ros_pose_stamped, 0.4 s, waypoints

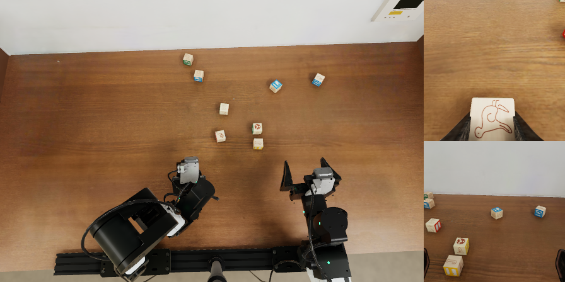R 244 -232 182, 99 5 -11, 5 -100 0, 100. L 285 92 21, 85 3 -53, 1 -100 -3, 30. Camera 57 22 929, 33 -1 -94, -3 -100 0
right_pose: {position: {x: 0.2439, y: -0.2316, z: 0.1825}, orientation: {x: -0.746, y: -0.021, z: -0.666, w: 0.017}}
right_gripper: {position: 0.0997}
left_pose: {position: {x: 0.2851, y: 0.0924, z: 0.0215}, orientation: {x: -0.874, y: 0.001, z: -0.486, w: 0.017}}
left_gripper: {position: 0.0299}

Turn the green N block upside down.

left_pose: {position: {x: 0.2839, y: 0.0897, z: 0.0381}, orientation: {x: -0.921, y: -0.061, z: -0.383, w: -0.009}}
left_gripper: {position: 0.0000}
